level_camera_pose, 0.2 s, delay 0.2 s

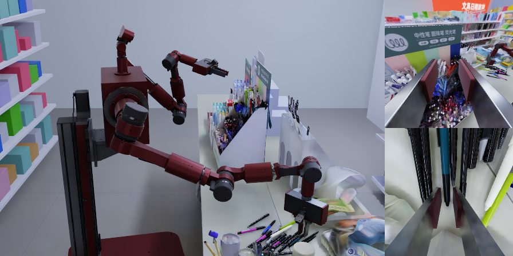R 427 937 1394, 0 100 -1, -71 0 71, 17. L 164 480 2120, 88 24 -41, -42 0 -91, 29. Base. Camera 958, 0 34 94, 100 0 0
R607734599500600499429500571017 L541620780588524459458500409029 B500500500

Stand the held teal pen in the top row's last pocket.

R607735598500600499429500571017
